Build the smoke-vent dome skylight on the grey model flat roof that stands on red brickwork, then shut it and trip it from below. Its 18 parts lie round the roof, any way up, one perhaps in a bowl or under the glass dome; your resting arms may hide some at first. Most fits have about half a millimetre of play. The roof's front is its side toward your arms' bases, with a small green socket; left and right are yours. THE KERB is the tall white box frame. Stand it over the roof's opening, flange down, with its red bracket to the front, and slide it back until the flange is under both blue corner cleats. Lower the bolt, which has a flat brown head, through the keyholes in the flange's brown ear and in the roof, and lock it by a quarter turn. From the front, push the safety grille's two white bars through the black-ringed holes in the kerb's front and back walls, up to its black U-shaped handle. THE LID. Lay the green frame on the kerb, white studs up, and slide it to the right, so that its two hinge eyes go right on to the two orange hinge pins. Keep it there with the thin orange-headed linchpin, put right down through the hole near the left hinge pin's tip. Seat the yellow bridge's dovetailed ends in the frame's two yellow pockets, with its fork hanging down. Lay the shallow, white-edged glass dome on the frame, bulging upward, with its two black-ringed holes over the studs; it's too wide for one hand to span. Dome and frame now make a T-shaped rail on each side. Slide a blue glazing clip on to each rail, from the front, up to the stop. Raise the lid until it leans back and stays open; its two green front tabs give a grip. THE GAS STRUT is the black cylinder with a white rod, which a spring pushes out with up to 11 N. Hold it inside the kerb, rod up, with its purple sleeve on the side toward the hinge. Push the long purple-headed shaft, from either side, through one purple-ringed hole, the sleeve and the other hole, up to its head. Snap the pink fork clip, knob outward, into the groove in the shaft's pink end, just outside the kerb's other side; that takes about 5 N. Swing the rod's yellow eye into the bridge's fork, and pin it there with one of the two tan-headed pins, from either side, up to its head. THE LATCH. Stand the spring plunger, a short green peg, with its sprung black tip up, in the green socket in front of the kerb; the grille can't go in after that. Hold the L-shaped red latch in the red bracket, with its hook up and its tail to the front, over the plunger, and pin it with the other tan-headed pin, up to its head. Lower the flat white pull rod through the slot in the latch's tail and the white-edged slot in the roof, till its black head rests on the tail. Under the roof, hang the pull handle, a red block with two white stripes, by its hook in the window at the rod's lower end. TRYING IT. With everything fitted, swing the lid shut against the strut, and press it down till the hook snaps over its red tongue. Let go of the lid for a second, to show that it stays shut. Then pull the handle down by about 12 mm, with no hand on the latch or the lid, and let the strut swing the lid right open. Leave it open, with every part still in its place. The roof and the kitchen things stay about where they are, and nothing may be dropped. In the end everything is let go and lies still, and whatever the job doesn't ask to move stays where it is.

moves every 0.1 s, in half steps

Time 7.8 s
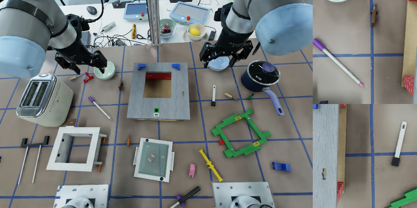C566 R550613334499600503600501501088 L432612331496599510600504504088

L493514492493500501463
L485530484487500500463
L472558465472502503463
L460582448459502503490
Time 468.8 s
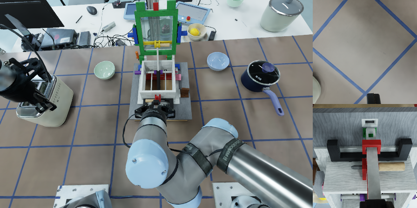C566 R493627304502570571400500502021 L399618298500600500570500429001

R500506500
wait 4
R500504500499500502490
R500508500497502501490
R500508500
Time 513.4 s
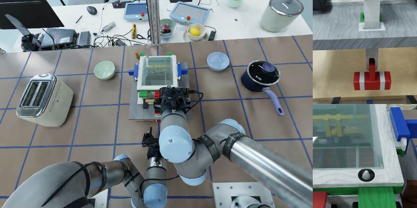C566 R508639319502565576600500498035 L492677294502549587600500498066

R501510498
R501510498
R500510500
R500510500
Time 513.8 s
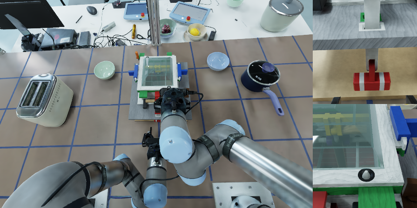C566 R508640319502565576600500498035 L492677294502549587600500498066

R498510499502500501490
R498510499
R500510500
R500508500
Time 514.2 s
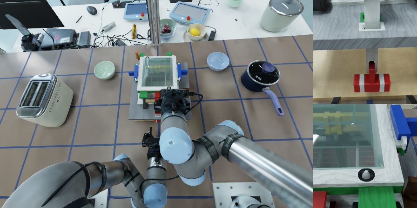C566 R508641319502565576600500498035 L492677294502549587600500498066

R500508500
R500508500
R500508500
R500508500
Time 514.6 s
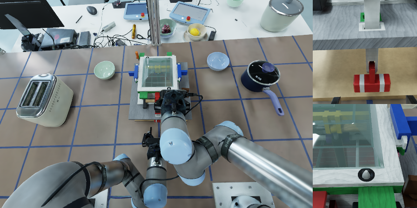C566 R508642319502564576600500498035 L492677294502549587600500498066

R500508500
R500508500
R500510500
R500510500
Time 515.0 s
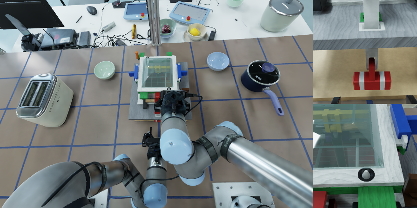C566 R508643319502564576600500498035 L492677294502549587600500498066

R500510500
R500508500503500499490
R500510500
R500500500500500500490
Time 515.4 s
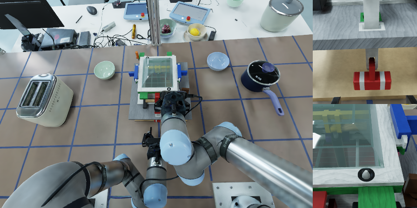C566 R508643319502563577600501497035 L492677294502549587600500498066

hold
R501498498
hold
hold
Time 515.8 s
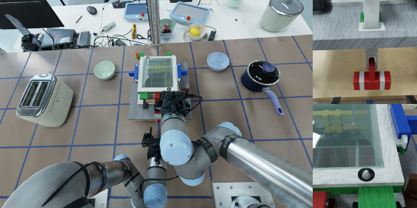C566 R508643319502564577600500498035 L492677294502549587600500498066

hold
hold
hold
hold
R500498500502500501514 L501504518
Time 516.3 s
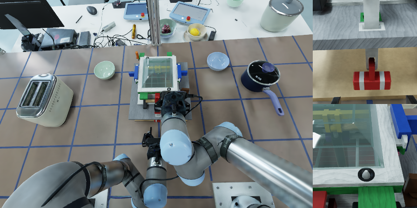C566 R508643319502564577600500498035 L492677294502549587600500498066

R500498500502500501509 L501508536500504500500
R500498500502500501509 L502518556
R499500502500500500509 L503526570
R499490488500500500506 L502528567
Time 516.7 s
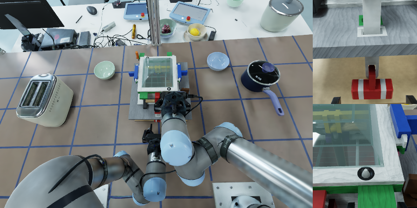C566 R508643319501563577600501498045 L493678299503550587600500497066

R498480475 L502528563
R501462456 L501522545
R501446441 L500514529
R525438465492506498500 L500508515
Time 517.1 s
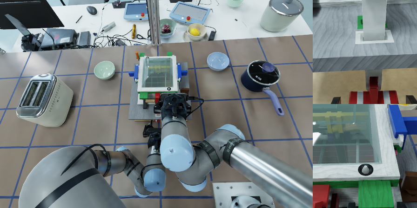C566 R508639315501564577600501498044 L493681306503550587600500496066

R549436494484512497500 L500504509
R590436529471520495500 L500502504
R626434556462526496500
R660438563453534498500
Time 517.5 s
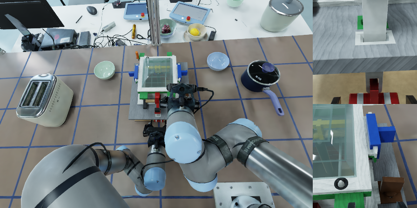C566 R517632317508571570600498491044 L493681306503549587600500496066

R687440563446538502500
R705444543442542506500
R716446523439546512500
R719450494439548518500
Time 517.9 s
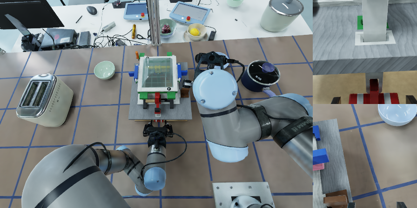C566 R541626323517585549597495475044 L493682307503549587600500496066

R717452469441552523500
R701454443443552527500
R684458427446552530500
R654460415453550531500
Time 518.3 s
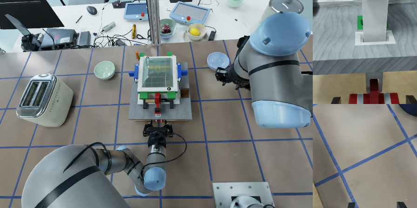C566 R566622318516596523590496456044 L493682307503549587600500496066

R633464409459546532500
R603470411467542529500
R583474417472538527500
R561486431478530523500
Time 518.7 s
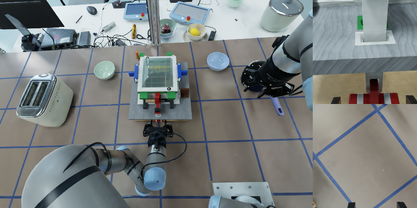C566 R580619308506600506581498441044 L493682307503549587600500496066

R544494443483524518500
R527498462490516513500
R515498476494510508500
R509498486498506504500
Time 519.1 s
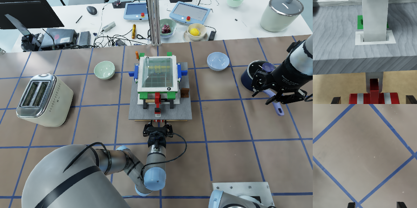C566 R584618303500600500576499435044 L493682307503549587600500496066

R503498493
R502498496
hold
hold
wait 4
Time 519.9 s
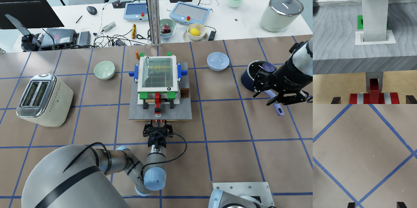C566 R584618302500600500575500434044 L493682306503549587600500496066

L500500500500502500460
L500500500500502500460
L500500500500502500460
hold
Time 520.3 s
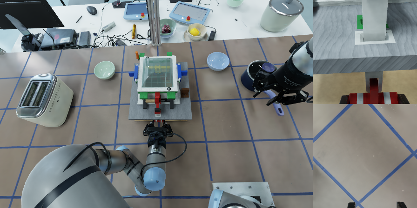C566 R584618302500600500575500434044 L493682306504550587600500496049

L500500500500500500460
L500500500500500500460
L500500500500500500460
L500500500500500500460
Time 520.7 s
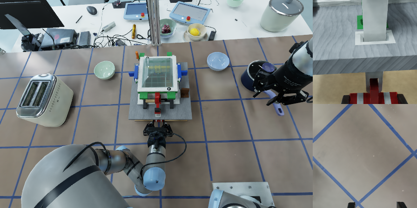C566 R584618302500600500575500434044 L493682306504550587600500496048

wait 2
L500504500
L500508500
L500512500
L500516500
L500520500
L500520500
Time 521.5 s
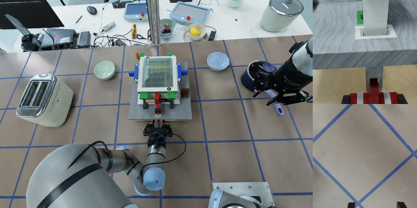C566 R584618302500600500575500434044 L493683306504549587600500496048

L500516500
L500512500
L500508500
L500506500
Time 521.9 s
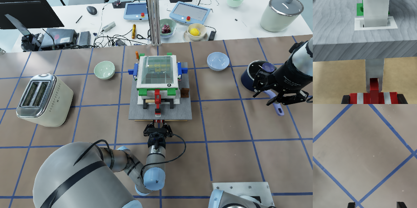C566 R584618302500600500575500434044 L493684306504549587600500496048

L500504500
hold
hold
hold
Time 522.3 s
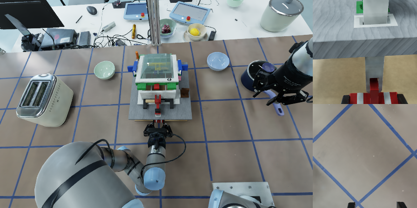C566 R584618302500600500575500434044 L493685306504549587600500496048

hold
hold
hold
hold
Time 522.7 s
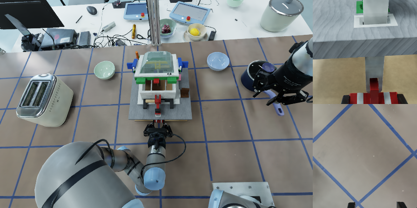C566 R584618302500600500575500434044 L493685306504549587600500496048

L500496500
L500494500
L500488500
L500484500
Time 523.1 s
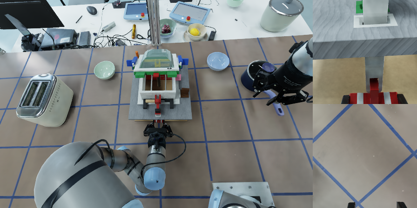C566 R584618302500600500575500434044 L493684306504550587600500496048

L500480500
L500476500
L500482500
L498486499
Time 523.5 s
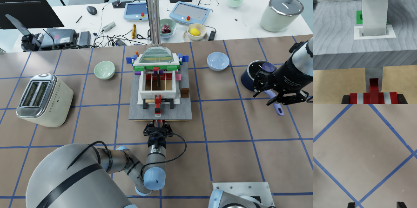C566 R584618302500600500575500434044 L493683307504550587600500496048

L498490499
L498492499
L500494500
L501494498
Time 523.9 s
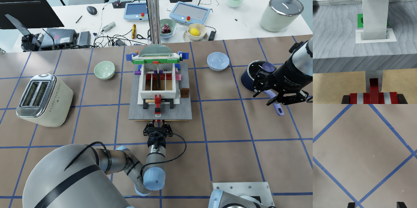C566 R584618302500600500575500434044 L493682306504550587600500496048

L501496498
hold
hold
hold
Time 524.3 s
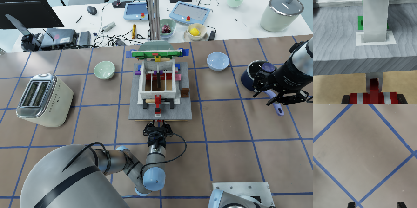C566 R584618302500600500575500434044 L493681306504550587600500496048

hold
hold
hold
hold
